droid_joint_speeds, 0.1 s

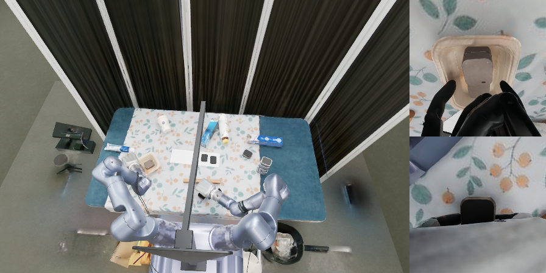R joints 53 -97 2 -108 -45 53 -76, 262 -15 34, -16 12 -98, 58 81 0, 46, tips -14 90 125, -25 128 141, -30 80 93, -38 85 71, -52 85 59. L joints -56 -79 -2 -102 -13 83 41, 378 391 73, 21 -28 -94, 79 61 0, 60, tips 25 84 127, 41 134 138, 34 78 80, 43 82 63, 56 84 49. Camera -140 -34 1329, 52 3 -86, 7 -100 1

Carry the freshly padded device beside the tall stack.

[-0.33, 0.25, -0.10, -0.11, -0.18, 0.16, 0.12, 0.69, 0.000, 0.000, 0.000, 0.000, 0.000, 0.000, 0.000, 0.000, 0.000, 0.000, 0.000, 0.000, 0.000, 0.000, 0.000, 0.00, 0.00, 0.00, 0.00, 0.00, 0.00, 0.00, 0.34, 0.000, 0.000, 0.000, 0.000, 0.000, 0.000, 0.000, 0.000, 0.000, 0.000, 0.000, 0.000, 0.000, 0.000, 0.000]
